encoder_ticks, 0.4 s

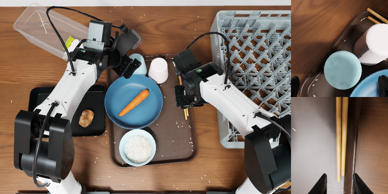R joints 27 106 74 -53 2 20, 321 -103 72, 9 1 -100, 9 -100 0, 26. L joints -13 108 80 -27 22 28, 455 88 137, 44 -47 -76, -74 -68 0, 81. Camera 49 30 889, 33 1 -94, 0 -100 -1
2359,3256,2892,1445,2072,2275,26,1905,3281,2959,1738,2304,2363,81

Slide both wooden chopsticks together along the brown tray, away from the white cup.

2357,3318,2845,1525,2068,2273,25,1895,3310,2935,1776,2295,2348,82
